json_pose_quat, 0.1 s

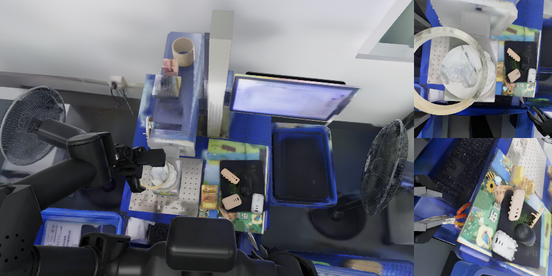R 85 -237 24, 56 43 -71, 50 -86 -13, 35. L 283 205 394, 2 -25 -97, -100 -8 0, 105. Camera 50 -12 1362, 36 2 -93, 9 -100 1
{"right": {"position": [0.085, -0.237, 0.024], "rotation": [0.155, -0.899, -0.219, -0.347], "gripper": 0.035}, "left": {"position": [0.283, 0.205, 0.394], "rotation": [0.088, 0.730, -0.672, 0.094], "gripper": 0.105}}

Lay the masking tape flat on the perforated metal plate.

{"right": {"gripper": 0.036}, "left": {"position": [0.284, 0.238, 0.393], "rotation": [0.089, 0.731, -0.670, 0.097], "gripper": 0.064}}
